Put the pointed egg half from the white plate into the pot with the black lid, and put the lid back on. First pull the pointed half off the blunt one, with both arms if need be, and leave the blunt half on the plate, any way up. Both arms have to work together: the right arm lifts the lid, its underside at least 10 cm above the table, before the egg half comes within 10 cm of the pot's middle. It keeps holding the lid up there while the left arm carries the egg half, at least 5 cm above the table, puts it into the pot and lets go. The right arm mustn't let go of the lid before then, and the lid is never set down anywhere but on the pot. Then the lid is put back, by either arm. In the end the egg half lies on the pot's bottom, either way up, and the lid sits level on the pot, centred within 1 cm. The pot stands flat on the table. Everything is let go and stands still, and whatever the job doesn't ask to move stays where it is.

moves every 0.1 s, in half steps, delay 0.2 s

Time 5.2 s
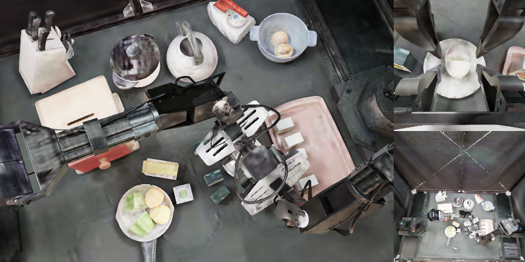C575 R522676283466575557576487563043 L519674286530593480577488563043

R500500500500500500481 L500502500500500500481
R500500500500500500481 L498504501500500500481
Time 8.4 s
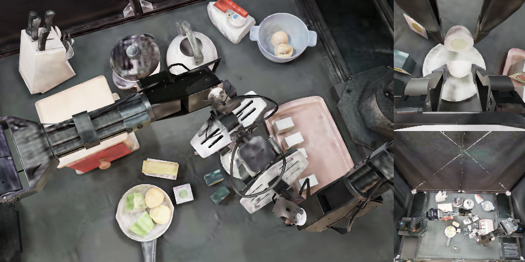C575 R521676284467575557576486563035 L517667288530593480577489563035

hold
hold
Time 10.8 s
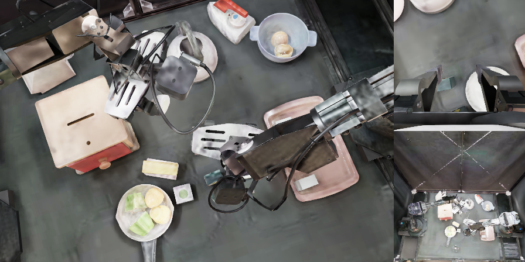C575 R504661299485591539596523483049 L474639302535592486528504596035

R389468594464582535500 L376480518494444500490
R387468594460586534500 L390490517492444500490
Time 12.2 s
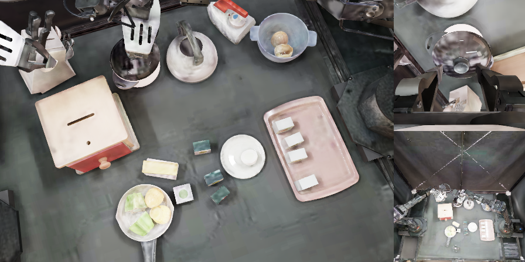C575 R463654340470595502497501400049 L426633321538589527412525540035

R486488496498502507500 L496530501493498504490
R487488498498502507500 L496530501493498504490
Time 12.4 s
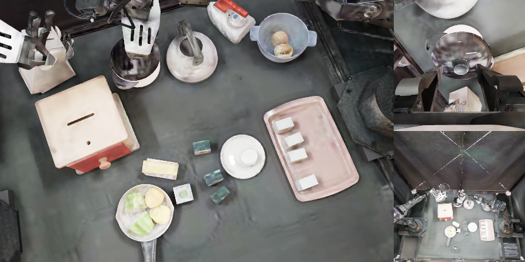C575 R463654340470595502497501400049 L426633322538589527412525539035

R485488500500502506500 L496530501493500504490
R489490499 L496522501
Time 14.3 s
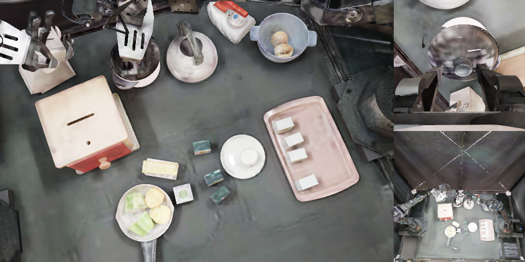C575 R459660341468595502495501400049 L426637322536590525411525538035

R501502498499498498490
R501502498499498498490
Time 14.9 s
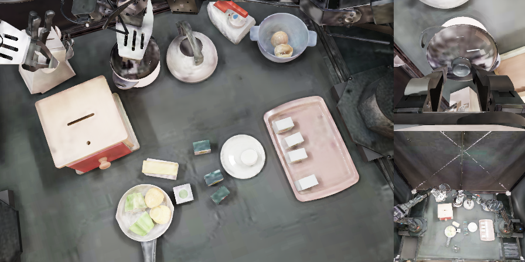C575 R458660340467594502495501400028 L426637322536590525411525538035

R502502499499500498490
R502502499500500500490
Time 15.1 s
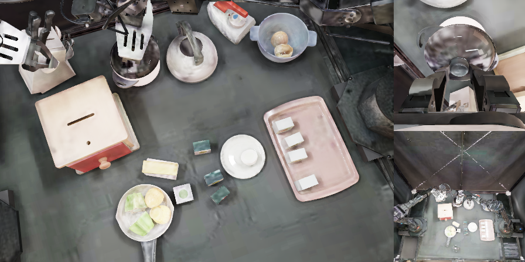C575 R458660340467595502495501400027 L426637322536590525411525538035

R498494501500500500490
R496488501
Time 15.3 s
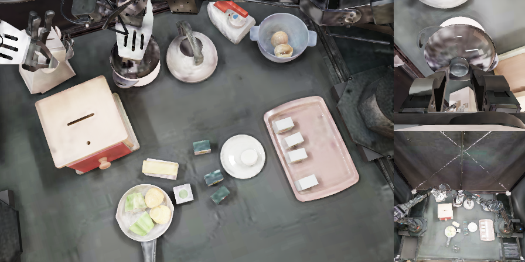C575 R458660340468595502496500400027 L426637322536590525411525538035

R494478502
R494468502
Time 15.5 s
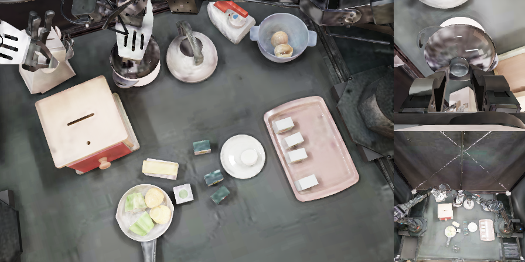C575 R458659340468595502496500400027 L426637322536590525411525538035

R498448501
R501430502
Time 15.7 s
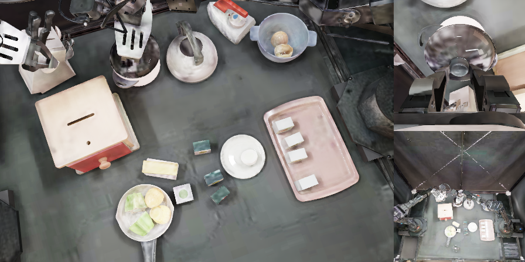C575 R458658340468595502496500400027 L426637322536590525411525538035

R499418502
R499414502
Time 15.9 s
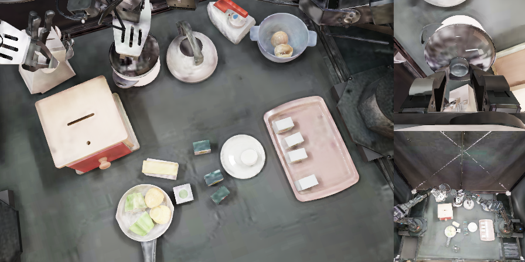C575 R459655340470595501496500400027 L426637322536590525411525538035

R499430502502502506490
R499448502502502506490
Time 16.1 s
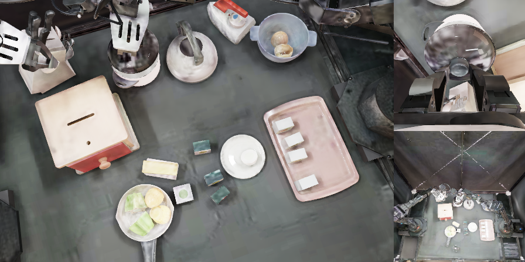C575 R459651340471596501496500400027 L426637322536590525411525538035

R499462502502502508490
R496464501502500508490
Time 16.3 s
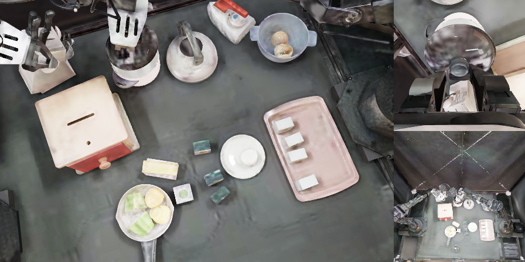C575 R459648340471596501496500400027 L426637322536590525411525538035

R498466501502500506490
R499470502
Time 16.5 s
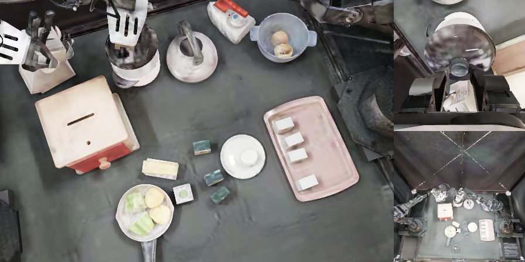C575 R458648340470595501496500400027 L426637322536590525411525538035

R499474502
R499482502
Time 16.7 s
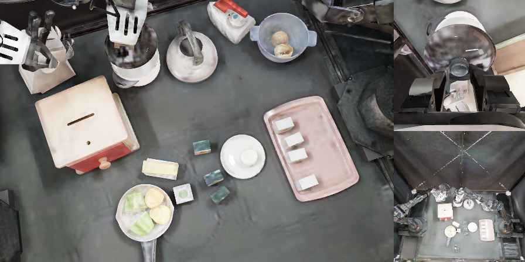C575 R459646340470595501496500400027 L426637322536590525411525538035

R499492502
hold
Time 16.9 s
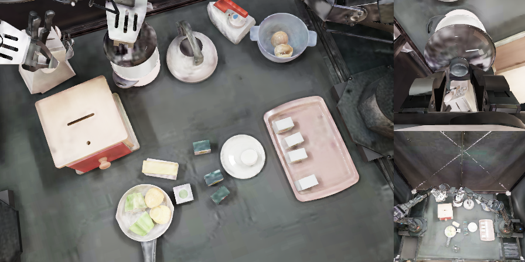C575 R459644340469595502496501400027 L426637322536590525411525538035

hold
hold
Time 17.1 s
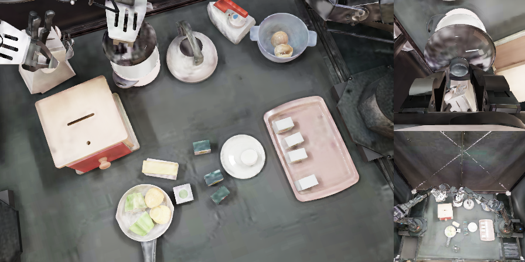C575 R458644340468595502496501400027 L426637322536590525411525538035

hold
hold
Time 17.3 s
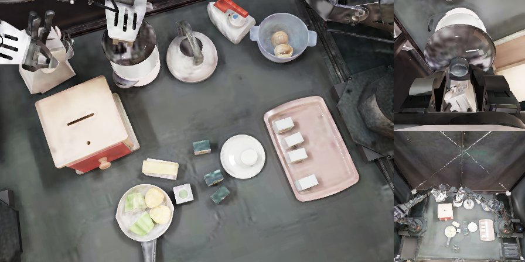C575 R458644340468595502496501400027 L426637322536590525411525538035

R498476507496504509490 L517504501504506505490
R498454515495508518490 L533508505508514512490
R526436532497512518490 L559516519512524520490
R560438550499514513490 L574518535515530523490
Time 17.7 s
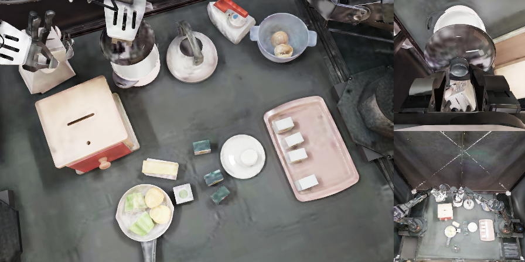C575 R457639340463593501495499400027 L427638322533591525411521541035

R594462559501516502490 L577522557513526523490
R613486561500516494490 L573524575510520520490
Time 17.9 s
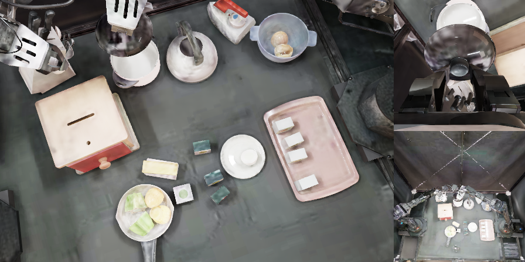C575 R461633343458591502492499400027 L433641324529592525414514550035

R623512561498518486490 L573532575503516518490
R625524560498520484490 L576540564499516517490
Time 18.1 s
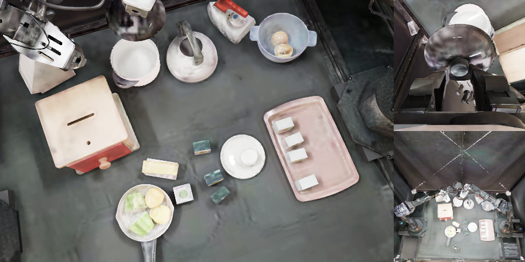C575 R470629349458591505487499401027 L439643330525594525418506556035

R620526555498520484490 L576548541496516516490
R614524551498520486490 L576552524494516514490
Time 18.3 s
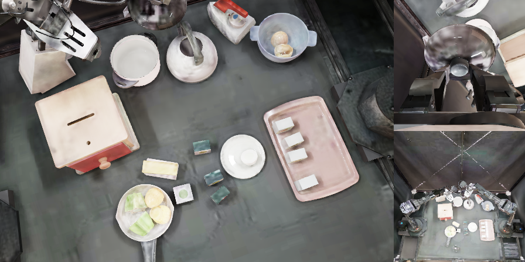C575 R481629354462592507481499402027 L445648336520595523420502560035

R594520538499518488490 L564544513493512510490
R577522530499514490490 L552534508494510508490
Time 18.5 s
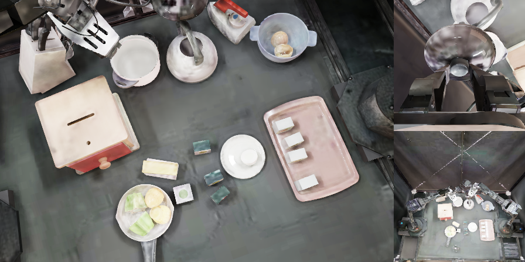C575 R491629358465593509475500403027 L451654338516597520423500564035

R546522516498508492490 L531512508499506504490
R523524508496504495490 L516498506
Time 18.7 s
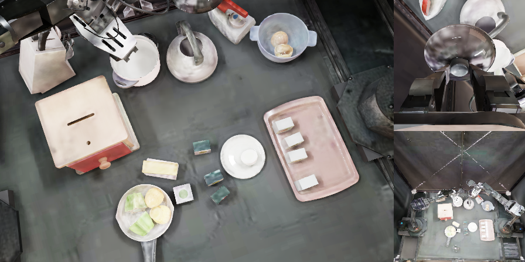C575 R497628361467594511471501404027 L456659338514598516425500566035

R512526505496502495490 L509488504
R507524502496502495490 L507484504
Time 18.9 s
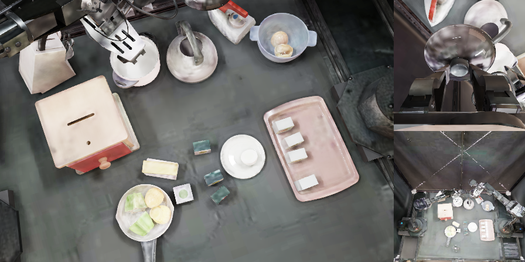C575 R499628362467594512470501405027 L457660338513598515426499567035

R507524502496502495490 L507486504
R507522502496502495490 L509486504
